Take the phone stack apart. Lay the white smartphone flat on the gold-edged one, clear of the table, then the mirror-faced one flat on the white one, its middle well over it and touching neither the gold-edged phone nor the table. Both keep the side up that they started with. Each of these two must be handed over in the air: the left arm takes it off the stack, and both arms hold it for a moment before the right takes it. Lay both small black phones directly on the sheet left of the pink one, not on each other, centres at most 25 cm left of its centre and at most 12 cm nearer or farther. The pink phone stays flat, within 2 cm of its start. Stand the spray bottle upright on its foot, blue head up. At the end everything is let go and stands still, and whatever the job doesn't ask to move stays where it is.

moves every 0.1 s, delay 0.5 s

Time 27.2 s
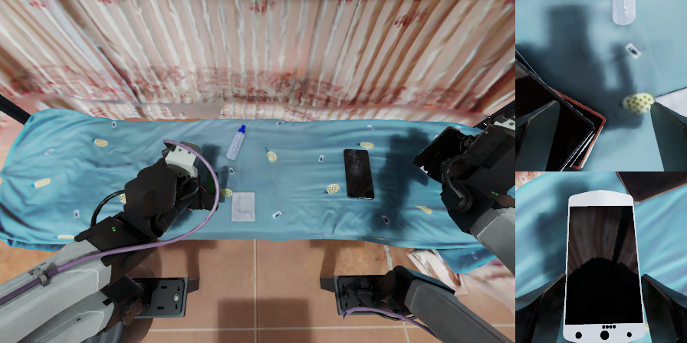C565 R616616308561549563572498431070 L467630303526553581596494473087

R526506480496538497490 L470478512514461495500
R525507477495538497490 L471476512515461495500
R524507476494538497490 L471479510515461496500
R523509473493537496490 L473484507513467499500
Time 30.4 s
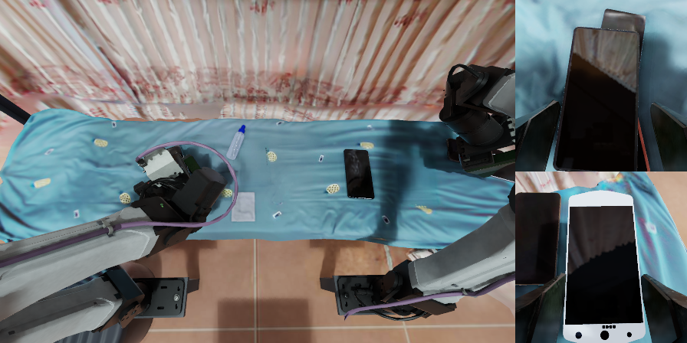C565 R638613305584544469467497406070 L445632307450542576582496557087

R511507512 L500500500500502500500
R521513522 L500500500500504500500
R529515531503500499490 L500501500500505500500
R528510533505500498490 L499505497498505501500
R527508533505499497490 L498509495497505501500
R526506533505499497490 L498510495496505501500
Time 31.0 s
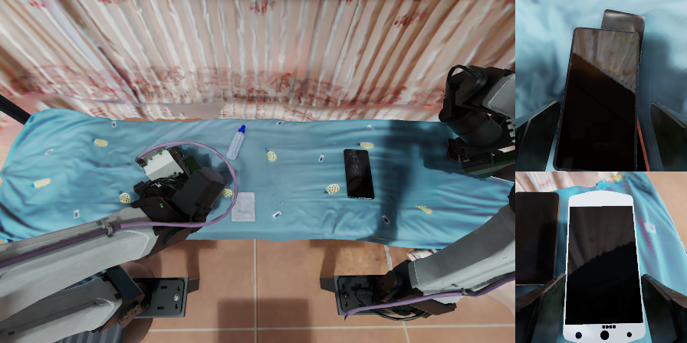C565 R638614305584544469467495406070 L445632307450542576582496557087

R524505530505499497490 L499511495496504500500
R521503526505500497490 L500511496496504500500
R518501521504500497490 L499510496497502500500
R517500522504500496490 L499507497
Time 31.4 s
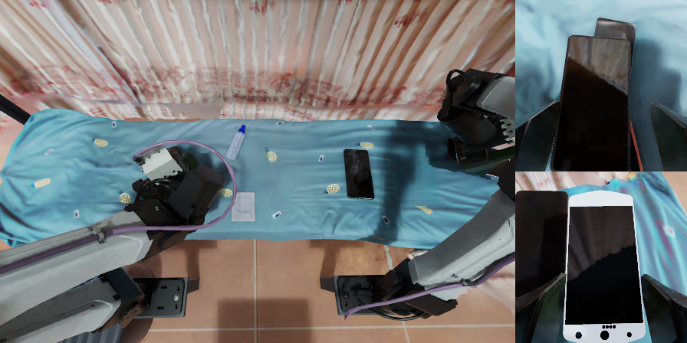C565 R645621311583544467466494406070 L446629308452539579584494554087

R517500521504500496490 L499504499
R517501520504500496490 L499502500
R518500519504500496490 L499502499
R518500519504500496490
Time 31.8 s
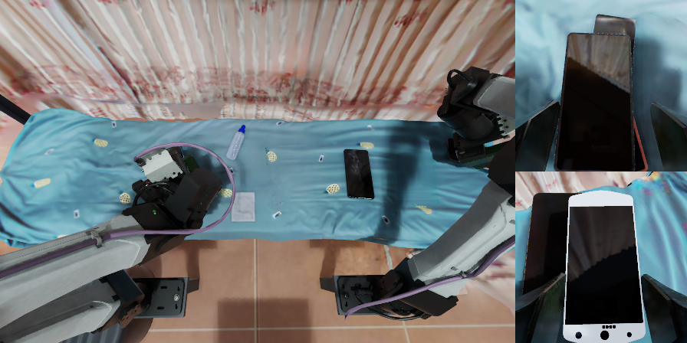C565 R651624317584544467466495406070 L446631307455541579586496551087

R518500520504500495490
R518500520504500495490
R516504519504500496490
R515506517503500497490
